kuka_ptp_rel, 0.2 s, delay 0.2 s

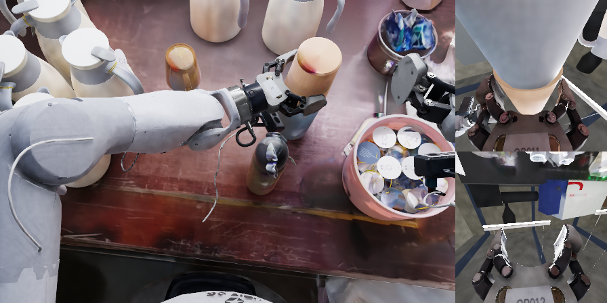R joints 110 -57 -82 -131 -117 -15 -4, 441 -217 472, 93 23 -27, -23 97 2, 103. L joints -10 -84 51 -77 155 6 -51, 558 -113 227, 49 -87 5, 87 49 -1, 115. Camera 142 26 874, 34 1 -94, 12 -99 3

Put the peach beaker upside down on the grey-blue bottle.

R: GRIP(103.6)
L: PTP_REL {A1 -4.44, A2 4.56, A3 1.60, A4 -6.72, A5 1.22, A6 -0.24, A7 -0.55}
L: GRIP(125.5)
